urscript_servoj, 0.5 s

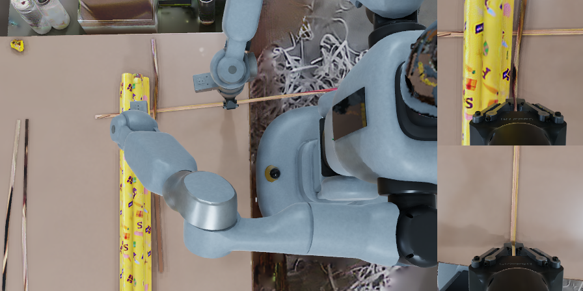R joints 8 45 -83 116 145 -19 65, 303 -151 11, 0 0 -100, 13 -99 0, 6. L joints 151 92 -66 -64 -81 38 33, 513 -6 19, 0 0 -100, -100 -8 0, 6. Camera 333 203 1361, 0 -17 -99, -100 1 0
servoj([0.1469, 0.7800, -1.4528, 2.0285, 2.5299, -0.3272, 1.1269]) # right
rq_move(239) # right
servoj([2.6358, 1.5979, -1.1452, -1.1239, -1.4104, 0.6549, 0.5836]) # left
rq_move(240) # left

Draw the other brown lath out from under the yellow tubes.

servoj([0.1229, 0.7437, -1.4802, 2.1372, 2.4895, -0.2450, 1.1574]) # right
rq_move(253) # right
servoj([2.6421, 1.5973, -1.1468, -1.1127, -1.4011, 0.6528, 0.5928]) # left
rq_move(253) # left
